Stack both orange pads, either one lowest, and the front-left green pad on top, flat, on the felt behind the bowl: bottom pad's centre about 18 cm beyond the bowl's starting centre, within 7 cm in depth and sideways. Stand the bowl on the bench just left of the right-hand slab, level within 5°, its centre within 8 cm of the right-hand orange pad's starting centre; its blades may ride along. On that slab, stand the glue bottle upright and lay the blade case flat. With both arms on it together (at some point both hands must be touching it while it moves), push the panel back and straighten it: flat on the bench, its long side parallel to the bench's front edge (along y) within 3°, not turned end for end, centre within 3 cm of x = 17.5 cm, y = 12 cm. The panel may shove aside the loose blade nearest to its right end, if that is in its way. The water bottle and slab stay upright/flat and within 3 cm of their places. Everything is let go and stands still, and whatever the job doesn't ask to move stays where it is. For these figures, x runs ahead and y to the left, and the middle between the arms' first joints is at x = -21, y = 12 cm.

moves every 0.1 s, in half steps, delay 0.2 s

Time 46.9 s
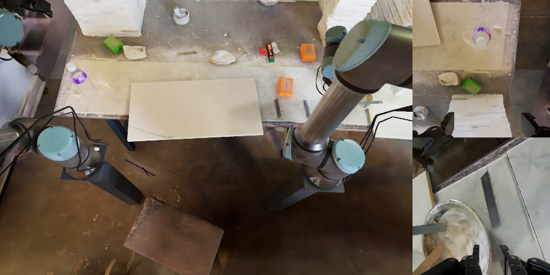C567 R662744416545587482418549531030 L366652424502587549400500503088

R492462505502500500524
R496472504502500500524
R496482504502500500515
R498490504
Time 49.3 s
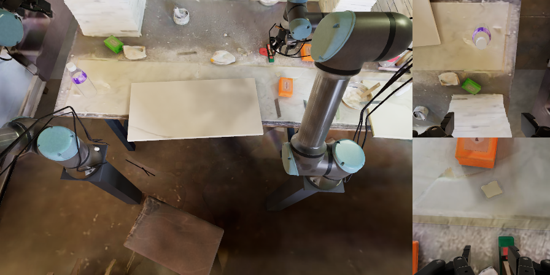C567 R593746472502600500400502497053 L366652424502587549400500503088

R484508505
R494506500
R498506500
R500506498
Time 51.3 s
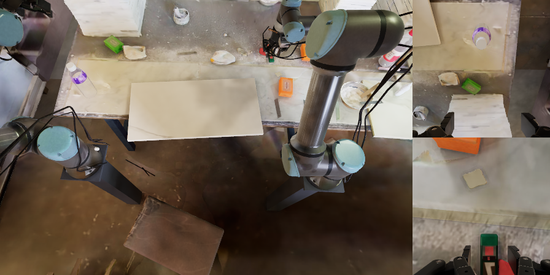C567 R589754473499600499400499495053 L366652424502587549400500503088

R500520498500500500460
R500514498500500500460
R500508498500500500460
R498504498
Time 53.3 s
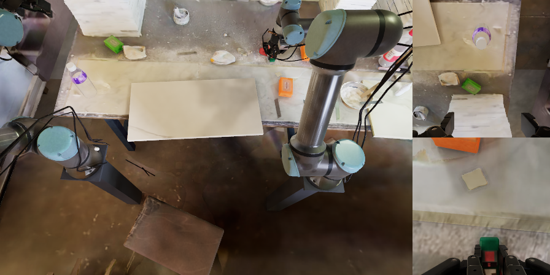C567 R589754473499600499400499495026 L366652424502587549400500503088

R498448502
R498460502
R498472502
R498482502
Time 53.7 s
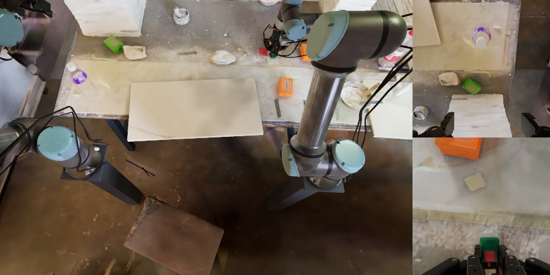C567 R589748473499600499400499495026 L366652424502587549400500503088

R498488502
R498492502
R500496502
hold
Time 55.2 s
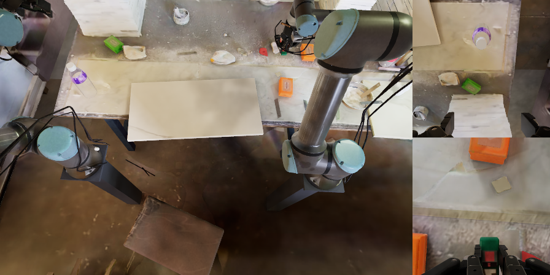C567 R609743472500600500400500498026 L366652424502587549400500503088

R766466411500516500490
R717472423498512500490
R745468391498514500490
R678478413498510500490
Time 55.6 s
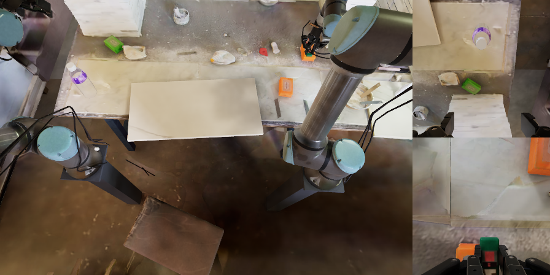C567 R639739465500600500400500504026 L366652424502587549400500503088

R710474377500514500490
R733472339500516500490
R689478362500514500490
R702476327500516500490
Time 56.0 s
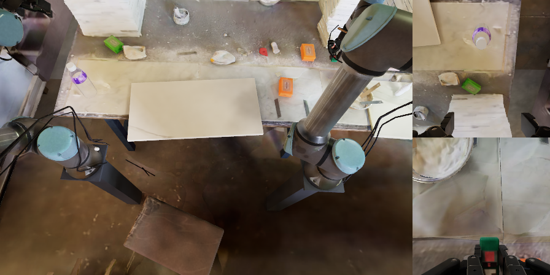C567 R668735450500600500401500510026 L366652424502587549400500503088

R698478300498516500490
R655484333498514500490
R653484307498514500490
R642486292500516500490
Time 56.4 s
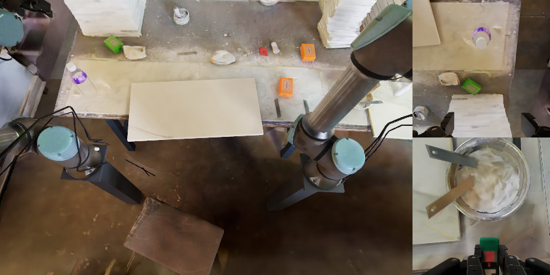C567 R691732430500600500401500516026 L366652424502587549400500503088

R634486272500516500490
R600490319500514502490
R582494320500514502490
R564496333500512502490
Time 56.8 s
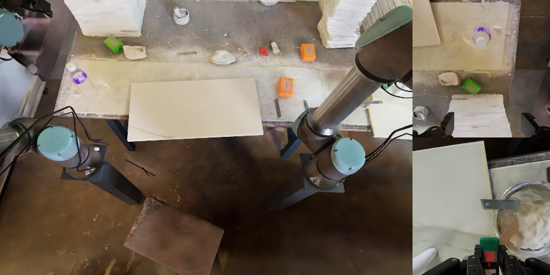C567 R708730405500600500403500523026 L366652424502587549400500503088

R553498340500512502490
R540500359500510500490
R526500392500508500490
R513502429
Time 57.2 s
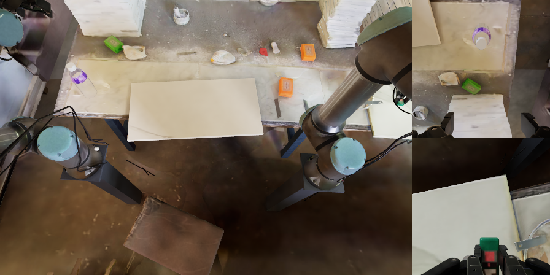C567 R715729387500600500404500527026 L366652424502587549400500503088

R507502457
R502502478
R501502488
R500502494
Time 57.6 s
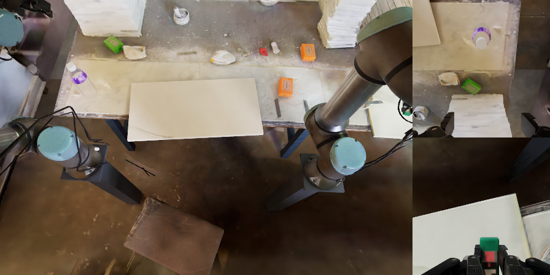C567 R716729380500600500404500529026 L366652424502587549400500503088

R498502496
hold
hold
hold
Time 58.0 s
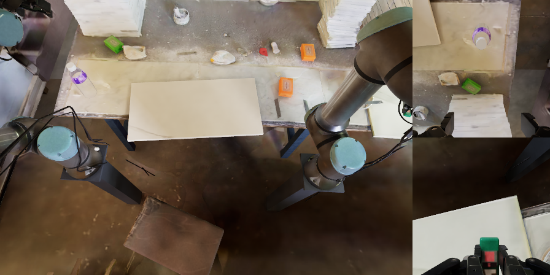C567 R716729379500600500404500529026 L366652424502587549400500503088

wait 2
R500512502
R500524502
R500534502
R500544502
R500548500
R500550500
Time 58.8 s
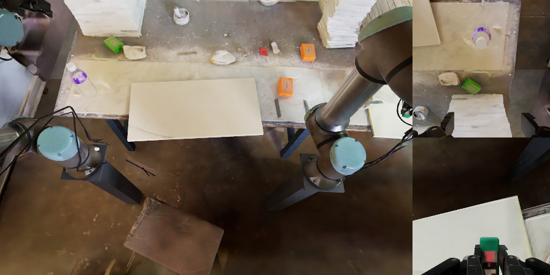C567 R716732379500600500404500529026 L366652424502587549400500503088

R500544500
R500544500
R500546500
R500548500
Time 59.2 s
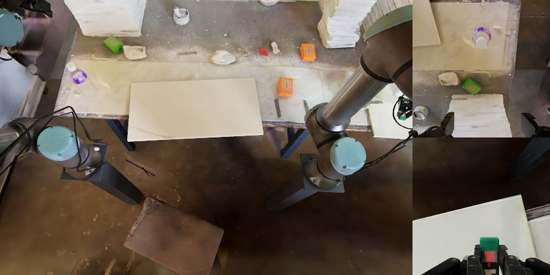C567 R716738379500600500404500529026 L366652424502587549400500503088

R500550500
R500550500
R500550500
R500546500
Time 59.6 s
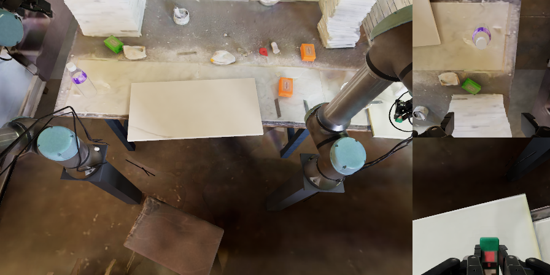C567 R716743379500600500404500529026 L366652424502587549400500503088

R500540500
R498536500
R498530500
R498524500
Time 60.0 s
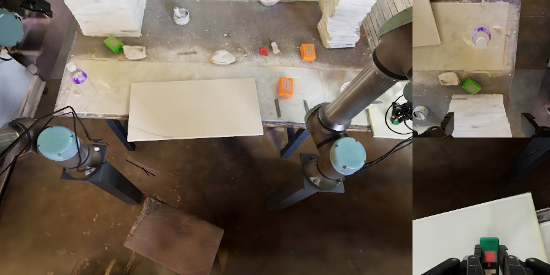C567 R716749379500600500404500529026 L366652424502587549400500503088

R500518500
R500514500
R500510500
R500508500
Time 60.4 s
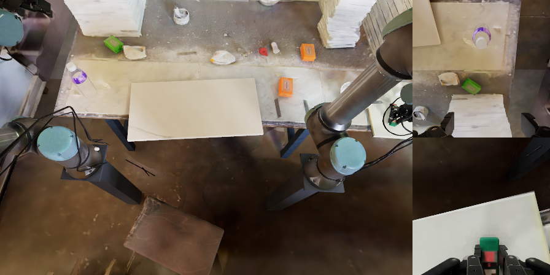C567 R716751379500600500404500529026 L366652424502587549400500503088

R500504500500500502517
R500502500500500502517
R500502500500500500517
R500500502500500500517
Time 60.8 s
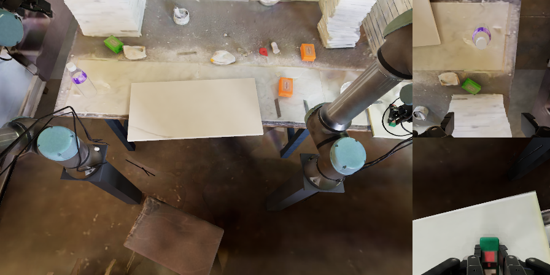C567 R716752379500600500404500529026 L366652424502587549400500503088

R502488502500500500517
R502476502
R500464502
R500454502
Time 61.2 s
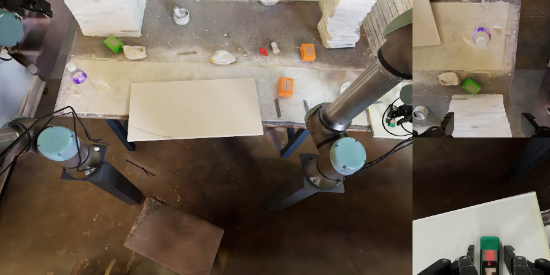C567 R716752379500600500404500529043 L366652424502587549400500503088

R500450500
R500448500
R500452500
R500452500500500500540
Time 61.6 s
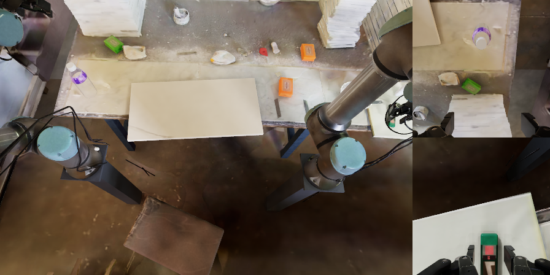C567 R716746379500600500404500529043 L366652424502587549400500503088

R500452502500500500540
R500452502500500500540
R500450502500500500540
R500450500500500500532
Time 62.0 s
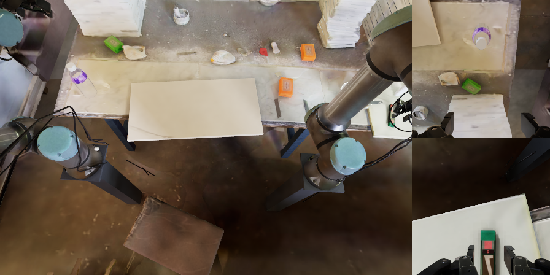C567 R716740379499600500404499529058 L366652424502587549400500503088

R500460500500500500518
R498472500
R500484500
R500490500
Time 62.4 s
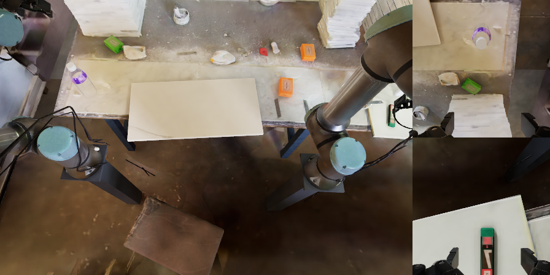C567 R716735379499600500404499529083 L366652424502587549400500503088

R500494502
hold
hold
R495498508
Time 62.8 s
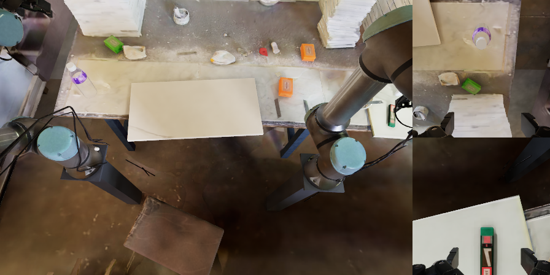C567 R716734379499600500404499529083 L366652424502587549400500503088

R482500527
R460502557500498498500
R430502591500496498500
R396502624500494498500
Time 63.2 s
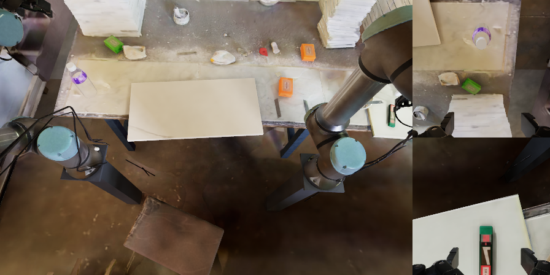C567 R715734381499600500404499529083 L366652424502587549400500503088

R360504650500492500500
R323504667500490500500
R288504675500488500500
R325504635500490500500
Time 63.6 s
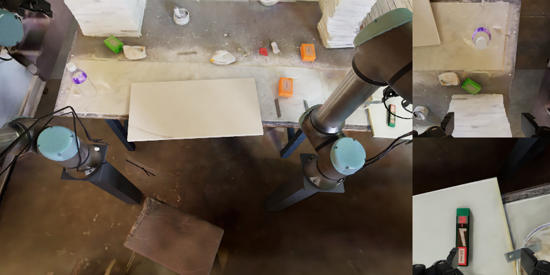C567 R702734397500600500404500526083 L366652424502587549400500503088

R300504628500490500500
R278504618500490500500
R318504589500492500500
R287504585500492500500
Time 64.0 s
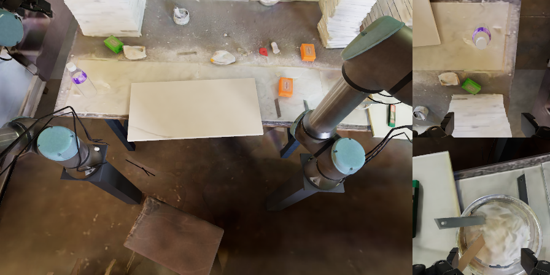C567 R678734415500600500402500522083 L366652424502587549400500503088

R265504573500492500500
R234504561500490500500
R286504543500492500500
R279504526500492500500
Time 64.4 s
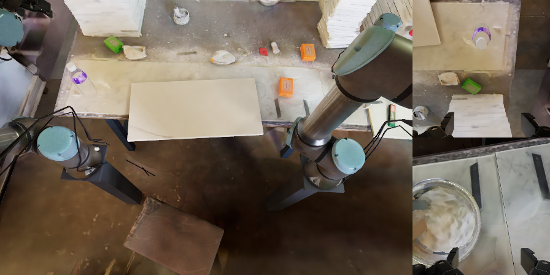C567 R652734425500600500402500519083 L366652424502587549400500503088

R284504509502492500500
R283504497502492500500
R295504486500492500500
R324506480500492502500
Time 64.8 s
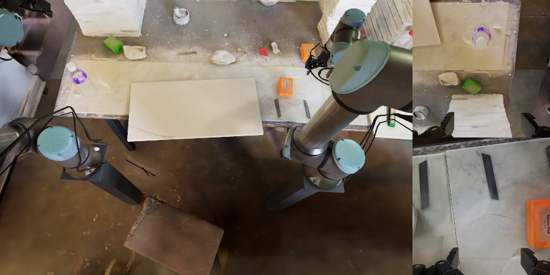C567 R625734429500600501401500515083 L366652424502587549400500503088

R368506479
R415506484
R451504489
R475504494
